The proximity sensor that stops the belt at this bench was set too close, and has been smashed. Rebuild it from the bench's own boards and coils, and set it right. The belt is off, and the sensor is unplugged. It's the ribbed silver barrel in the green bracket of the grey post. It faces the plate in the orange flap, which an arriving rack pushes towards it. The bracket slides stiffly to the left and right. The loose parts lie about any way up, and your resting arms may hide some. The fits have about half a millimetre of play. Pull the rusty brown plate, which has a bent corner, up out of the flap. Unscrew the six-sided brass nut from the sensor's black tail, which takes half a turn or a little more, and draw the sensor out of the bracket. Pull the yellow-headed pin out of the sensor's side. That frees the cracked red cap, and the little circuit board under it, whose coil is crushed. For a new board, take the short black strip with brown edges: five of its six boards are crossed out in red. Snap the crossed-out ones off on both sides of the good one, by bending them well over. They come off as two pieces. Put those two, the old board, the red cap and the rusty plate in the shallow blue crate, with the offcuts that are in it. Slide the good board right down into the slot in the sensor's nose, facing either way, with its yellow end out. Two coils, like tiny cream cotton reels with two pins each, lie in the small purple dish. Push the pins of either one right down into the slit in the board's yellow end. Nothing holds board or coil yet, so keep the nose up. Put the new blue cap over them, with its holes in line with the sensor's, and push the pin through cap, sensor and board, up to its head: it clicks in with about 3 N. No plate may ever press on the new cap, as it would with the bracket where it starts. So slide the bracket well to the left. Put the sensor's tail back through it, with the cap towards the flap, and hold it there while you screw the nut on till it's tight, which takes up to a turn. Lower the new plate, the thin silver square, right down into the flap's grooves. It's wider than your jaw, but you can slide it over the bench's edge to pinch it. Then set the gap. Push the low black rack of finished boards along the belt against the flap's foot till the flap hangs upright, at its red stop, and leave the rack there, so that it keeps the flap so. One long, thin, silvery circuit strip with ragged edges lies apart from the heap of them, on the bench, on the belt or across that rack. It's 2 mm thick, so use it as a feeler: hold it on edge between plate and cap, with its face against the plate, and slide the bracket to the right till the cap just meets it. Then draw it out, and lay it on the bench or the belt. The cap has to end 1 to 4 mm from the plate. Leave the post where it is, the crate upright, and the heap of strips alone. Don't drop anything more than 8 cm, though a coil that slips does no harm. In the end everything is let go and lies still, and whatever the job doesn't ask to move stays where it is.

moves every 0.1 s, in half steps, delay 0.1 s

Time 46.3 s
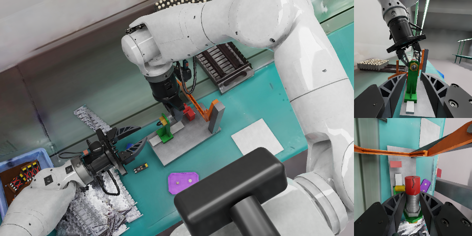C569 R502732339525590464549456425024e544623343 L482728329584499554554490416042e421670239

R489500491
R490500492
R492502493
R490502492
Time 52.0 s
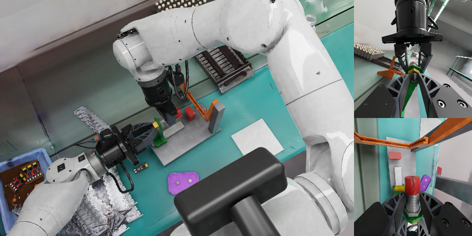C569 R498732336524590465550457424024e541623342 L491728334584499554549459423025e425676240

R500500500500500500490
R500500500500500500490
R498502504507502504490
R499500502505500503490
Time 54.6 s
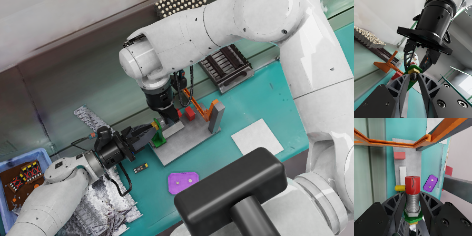C569 R497732337515596478552473419024e547617343 L490728334584499554541436435025e425676239

R501500503522498514490
R500498504524498515490
R502498505523500517490
R501496503523500517490
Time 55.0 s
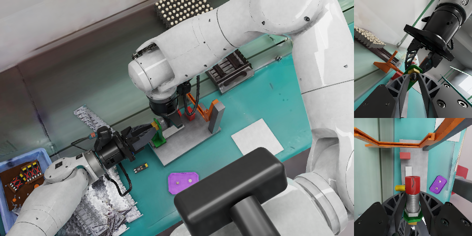C569 R496732337504600494554492416024e553615344 L490728334584499554541436435025e425676239

R503496504524500515490e521482500
R501496503524500515490e511480497
R501498503524500515490
R502498501524500515490
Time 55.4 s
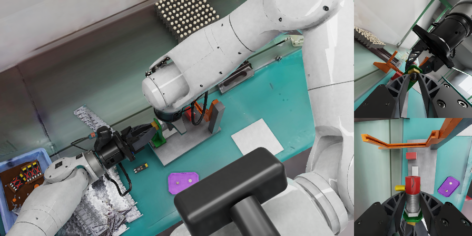C569 R496732338493599511554513417024e557613345 L490728334584499554541436435025e425676239

R502498501524500515490
R500498500524500515490e493494496
R500500500525500514490e479490493
R500500500525498514490
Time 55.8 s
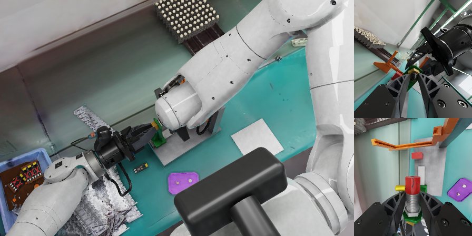C569 R496732339483594528550533420024e558615346 L490728334584499554541436435025e425676239

R500500500522498514490
R500500500522500514490e480512498
R500500500524500515490e471510495
R500498500525498514490
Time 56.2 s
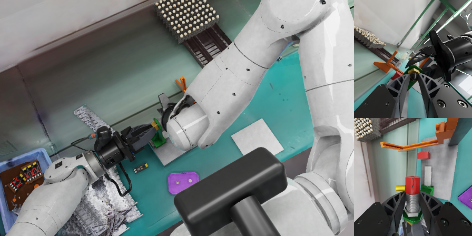C569 R495732339473586544545551427024e555618346 L490728334584499554541436435025e425676239

R500498500524498515490
R500500500524500515490
R501500498522500514490
R499500497518500512490e473530494
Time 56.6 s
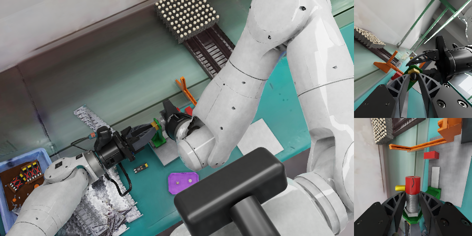C569 R495731340464574557539568438024e551624346 L490728334584499554541436435025e425676239

R501500498515500510490e473524494
R499500497512498507490
R499502497509500505490
hold
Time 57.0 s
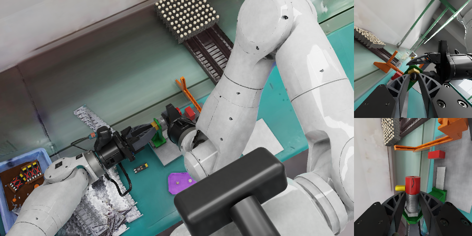C569 R495731340460566564534575444024e547629345 L490728334584499554541436435025e425676239

hold
hold
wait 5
R501500498500500500521 L500500500
R501498498500500500521 L498500499
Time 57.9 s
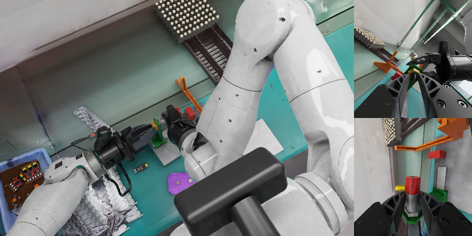C569 R495731340460565565534576444026e547630345 L490728334584499554541436435025e425676239

R499498497500500500518 L498500499
L496500498
R499496497493498496500
R502496496489500491500e500458496
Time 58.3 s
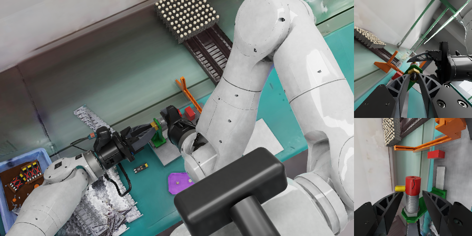C569 R496732339461568562536573442043e548627345 L489728334584499554541436435025e425676239

R501490503476500485500e515430497
R498492499464496478500
R496484507462498477500
R497486510461500476500
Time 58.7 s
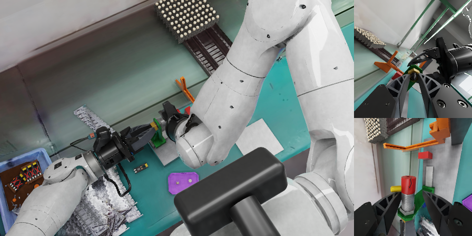C569 R497732337473587542547550427044e551615344 L489728333584499554541436435025e425676239

R497486510461500476500
R496488511461500476500
R496490511462500477500e485468482
R496494511463500475500e470482484
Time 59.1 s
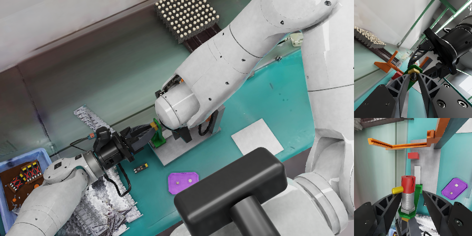C569 R497731335491599512554515417044e552607341 L489728333584499554541436435025e425676239

R498498512463498473500
R496500511462500474500
R496502511462502474500
R496504511463500473500
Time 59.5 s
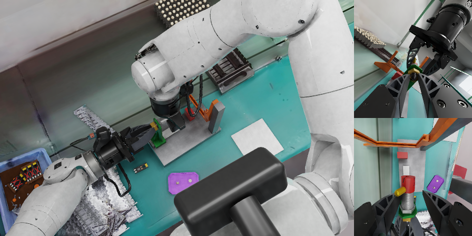C569 R498730335512597481554478419044e544610339 L489728333584499554541436435025e425676239

R496506511463500473500
R496506511462500474500
R495506513474500481500
R495506513486500488500
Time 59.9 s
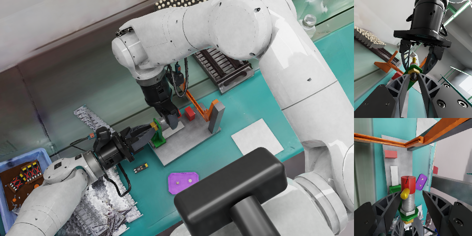C569 R498730335529585456547447429044e535622338 L489728333584499554541436435025e425676239

R496504507496500495500
R499504506
R500500504
hold
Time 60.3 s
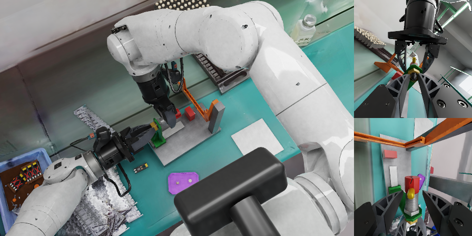C569 R497731336531583454546444431044e532627337 L489728333584499554541436435025e425676239

R500500504
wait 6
R500502500498500499500
R501506498495500497500
R500508496493500496500
R499506497
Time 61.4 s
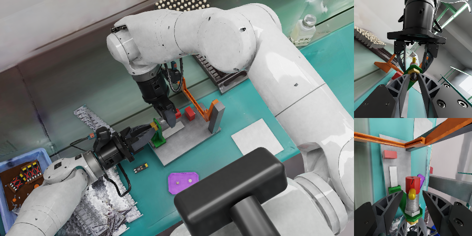C569 R497731336532582452545443432044e531628337 L489728333584499554541436435025e425676239

R498504499500500500460
R501502498500500500460
R502502496500500500470
R500502500500500500477
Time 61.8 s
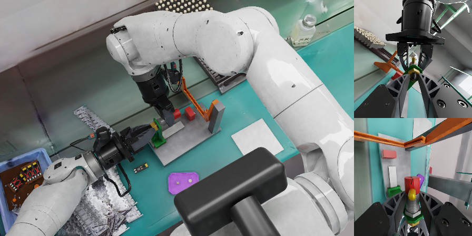C569 R497732336532581452545442432023e531630337 L489728333584499554541436435025e425676239

R500502500500500500478
R500502500500500500478
R500502500
R500502500
R498502499
R500502500
R500500500504500502490 L500502500493500496500
R498500499506500506490 L500502500484500491500
R498500499510500508490 L499500502476500485500
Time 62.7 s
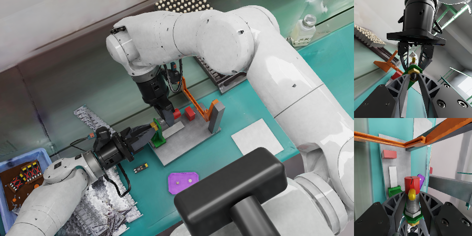C569 R497732336531583454546444431023e532627337 L489728333584499554539431439025e425676239

R500498500513500509490 L499500502471500482500
R500498500518500512490 L499502502469500481500
R498498499522500514490 L499502502468500480500
R498498499523500517490 L499502502468500480500
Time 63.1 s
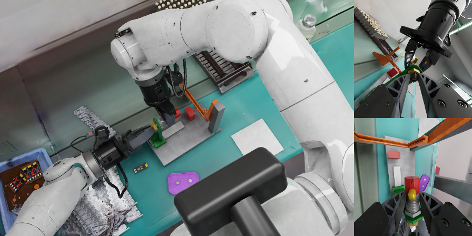C569 R497732336524591465549458424023e536619338 L489728333584499554527414456025e425676239

R500498500523500517490 L501502503468498480500
R500498500523500517490e526454498 L501502503468498480500e505508491
R498498499524498515490e523460496 L499502502468500480500
R500498500524498515490 L499502502469500481500
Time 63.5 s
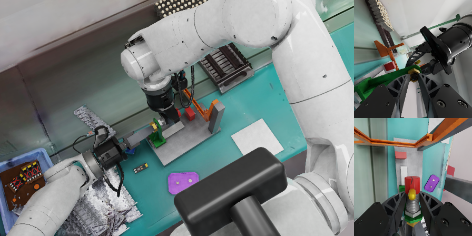C569 R497732337513597482553478418023e541611339 L489728333584499554513403479025e425676238

R501498498521500516490 L499502502469500481500
R501498498517500514490 L498502504469498481500
R501496498515500510490 L498502504468498480500
R502498496511500509490 L498502504474500486500
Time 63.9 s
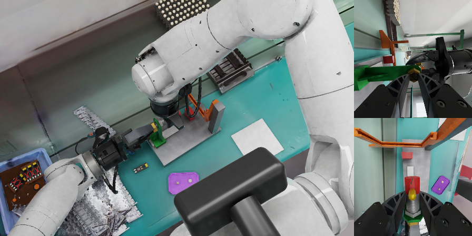C569 R496732337503600496555495417023e546607339 L489728333584499554497400502025e425676238

R500498496508500507490 L498502504479500488500
R501498494 L498504504486500492500e504504497
R501498494 L496504503491498495500
R501498494 L498504504
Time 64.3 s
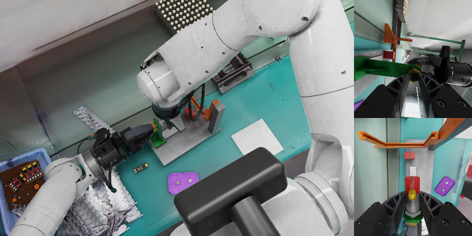C569 R496732338500600500555500416023e547606339 L489728333584499554490401514025e426677238

R501498494 L499504502
R501498494 L498504504
R500498496 L498502504
R500498496 L499502502
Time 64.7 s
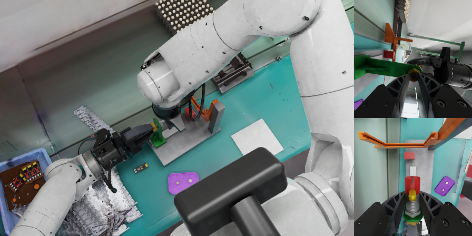C569 R496732338500600500555500416023e548606339 L489728333584499555490402514025e426677237

R500498496
R500500496
R500500496 L499504502
R501502498 L498502499
R500502500 L496502495
R506504506 L490502492
R510504510 L487502491
R516504513 L487502491
R519502515 L490502492
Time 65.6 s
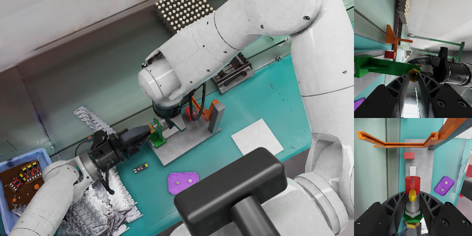C569 R497732338499600499555499417024e548606340 L486729332583500556491401514025e425676236

R516502513 L500498491
R514502512 L500498491
R512502511 L500498491e493490508
R512502511 L500498491e493490508
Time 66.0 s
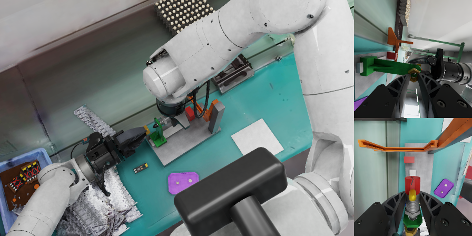C569 R500733340500600499555499417024e550605340 L484729331583500556490401514025e424675236

R510502510 L502496492
R510500510 L501496494
R507500508 L504498493
R507500508 L505498491
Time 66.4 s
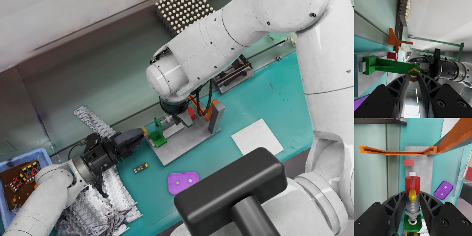C569 R501733341500600499555499416024e551605340 L482728330583500556491401514025e423674236

R507500508 L505498491
R507500508 L505498491
R507500508 L507498492
R507500508 L508500493
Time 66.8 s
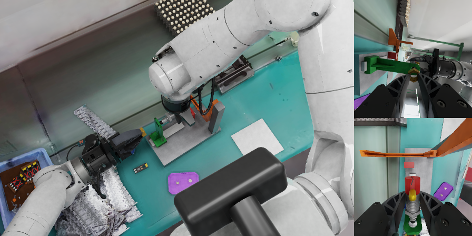C569 R503733342500600499555499416024e552605340 L481728329583500556491401514025e423673236

R507500508 L510498494e496492511
R507500508 L511498497e495492513
R509500509 L510496499
R505500507 L508496498
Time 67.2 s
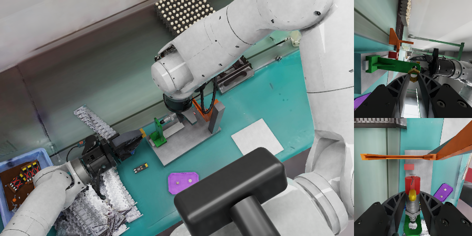C569 R504733343500600499555499417024e553604341 L481729329583500556491401514025e422673237

R503500504 L511498497
L511498497
L511498497
R500500504 L511498497
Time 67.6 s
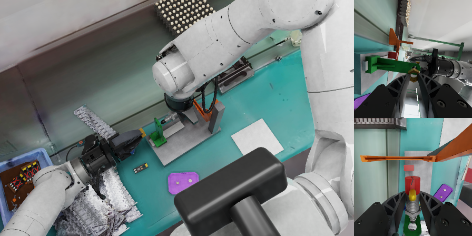C569 R504733343500600499555499416024e553604341 L481729329583500556491401514025e422672237

R500500504 L511498497
R500500504 L511498497
R498500504 L508496498
L505498498
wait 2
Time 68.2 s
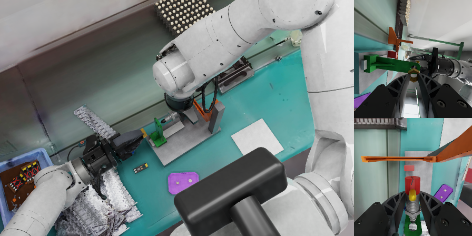C569 R504733343500600500555500416024e554603340 L482728329583500555490401514025e423672239

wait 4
R500482500 L497508505507514513490
R500462500 L493516508514526524490
R509444496502528508490 L485522524523540540490
R517436494502554517490 L483532527530552553490
R524442486502568522490 L479530539535556556490
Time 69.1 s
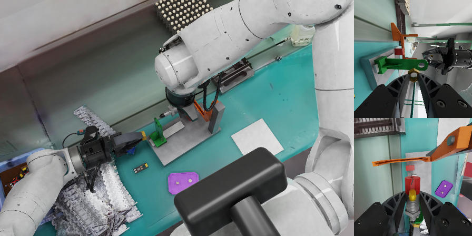C569 R506723343494600502537504407024e563599340 L481735329594518530519402498025e425670251

R523450487504574525490 L481530539535556556490
R523456483500574525490 L481530538533556557490
R520456484495574525490 L481530535533556557490
R507460488487574523490 L481530535534558558490
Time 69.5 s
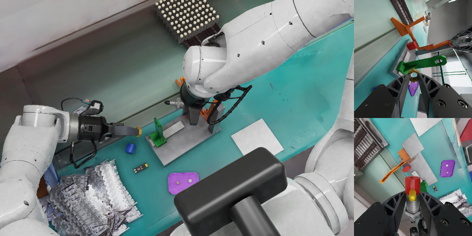C569 R509713342480597511482507402024e582598340 L476743335586552501548421462025e432663271

R498466492479572522490 L483532532533558557490
R484474500467568523490 L482532533533558557490
R476480503459564521490 L481532531533558557490
R469480510454562521490 L481530531533558557490
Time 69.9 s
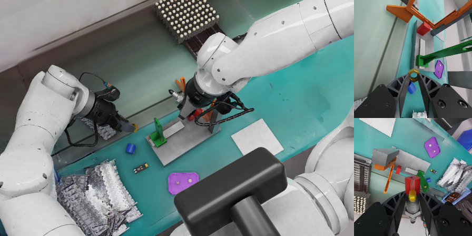C569 R507708341469595502437481425023e592601339 L471751341553584487551456426025e438655282

R467482509452560521490e537542507 L484530530532560554490
R466484511446558518490e532544508 L485530528532560554490e514478519
R467484509443556517490 L485532528531560556490e515486515
R469484510441552516490 L497540519523542538490
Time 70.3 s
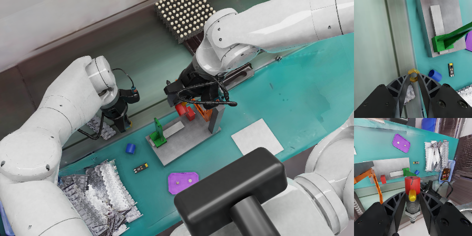C569 R500704342454587482418451471023e598608340 L466758347510599495524493403025e441650287

R473484508438550516490 L501548510513524521490
R475484509435546514490 L498542499504510509490
R476484510433540513490 L505528496
R478484511430534512490 L503514499500500500514
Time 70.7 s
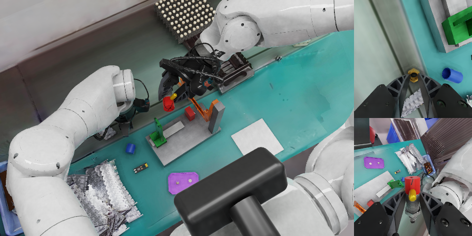C569 R495700342437568462423441524023e598614342 L466765348500600500514500401025e445651288

R482484508428530511490 L501506498500500500514
R484484509428528511490 L500502500500500500511
R485484506427524512490
R485486506425524511490e491568513
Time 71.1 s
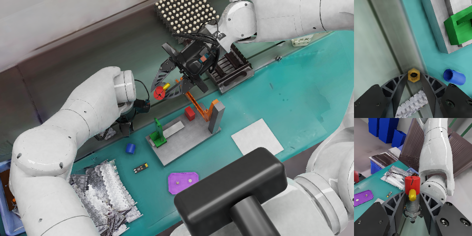C569 R491695343423536448437461567023e596623345 L466766348500600500514500401038e445652288

R484486505425524511490e499578506
R487484507437520511490
R490490506450516509490
R493494505467512507490
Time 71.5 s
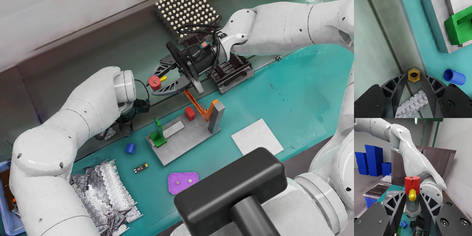C569 R488692344414506450450493586023e595634346 L466766348500600500514500401038e445652288

R496496500477508504490
R497496501489504503490e509520496
Re509514496
hold
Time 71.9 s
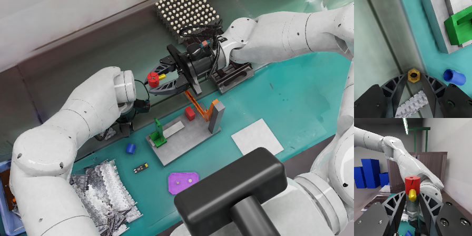C569 R488692344412499452452500588023e595638346 L466766348500600500514500401038e445652288

hold
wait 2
R505500491 L500480500
R511500481 L500460500
R519498462 L496420523511508506486
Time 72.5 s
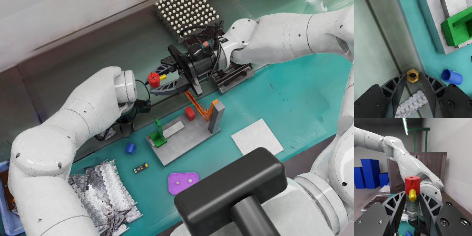C569 R489692343412499453453501588023e597638345 L466763348500600499513499401038e444648288

R523496453 L494392545520518513486
R526496448 L495376568530528521491
R525496450e548506476 L493374579535534524500e481428494
R521496457e545510477 L494372577537536525500e482432490
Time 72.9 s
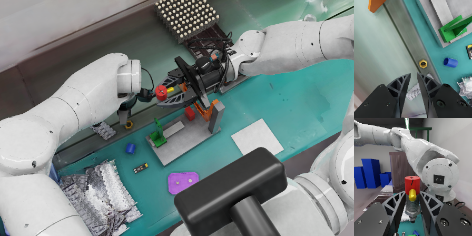C569 R494692333412500452452500588023e603637342 L466741359488598518493518402024e440635288

R517496468 L495372575537534525500
R510496478 L496372578537536525500
R508498482 L494374577536536526500
R503498490 L492374576536534526500
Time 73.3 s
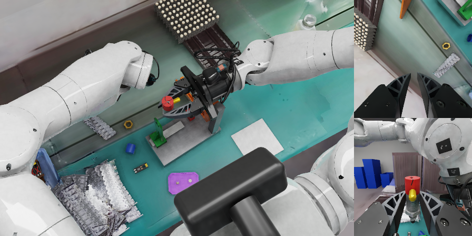C569 R496692328412499453453500588023e608638339 L465717374480586546464537415024e438623286

L495372575536534526500e490454481
L496372573536536526500e487462479
Re508506493 L499376572535536524500
Re510508494 L508386564531554526500
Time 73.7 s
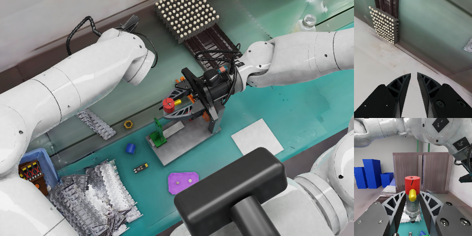C569 R496692328412499453453500588023e609639339 L466692389482568571435546439024e437613283

L515398552526568532500
L520434527512576532500
L530464507501580530500e480482473
L531482485494578531500e488486480
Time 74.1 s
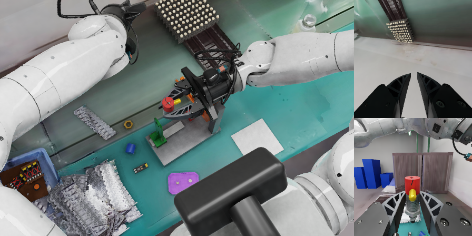C569 R496692328412499453453500588023e610640339 L473680395513560579406532491024e435606278

L539488471490576531500
L551482444486574533500
L563478423482574536500
L571472404480568537500
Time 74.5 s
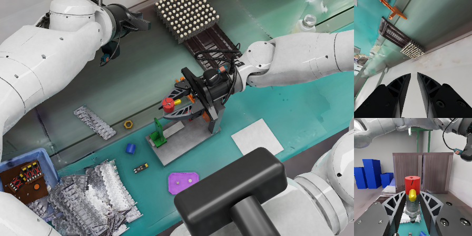C569 R496692328412499453453500588023e610640338 L485679383537574556410512543024e437600275

L569470396481560538500e528448486
L569470387480556537500e532448483
Re508506493 L573470385479554534500
Re508508493 L559478380475546541500
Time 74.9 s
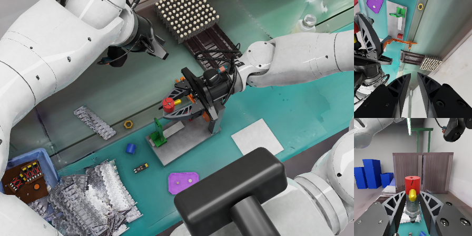C569 R496692328412499452452501588023e610640338 L498675359532591527434501575024e445589274

L544488374472540546500
L529494393475530541500
L519496412481520535500e596446484
L512498441486512525500e588454482
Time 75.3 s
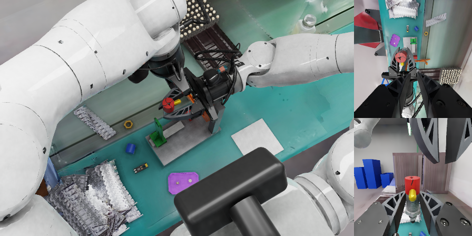C569 R496692328412499453453500588023e611641338 L504674337509600504451501587024e459579272

L504498459491508520500
L501498482497504510500
L501500494
Le511496497
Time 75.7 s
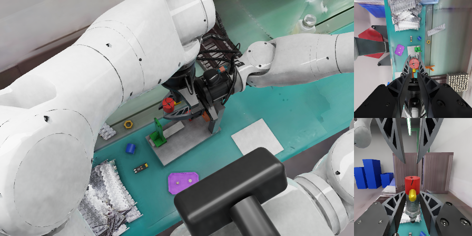C569 R496692328412499453453500588023e611641338 L504674332500600500454500589024e468574270

Le511496497
hold
hold
L504498497
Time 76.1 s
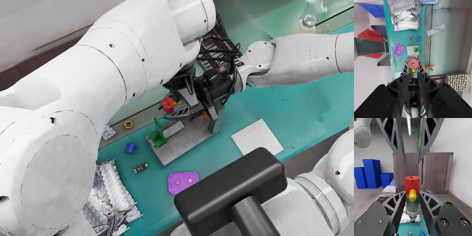C569 R496692328412499453453500588023e611641338 L504674332500600500454500589024e469573270

hold
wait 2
L505516503
L506532506498498499500
L505526503e535500508
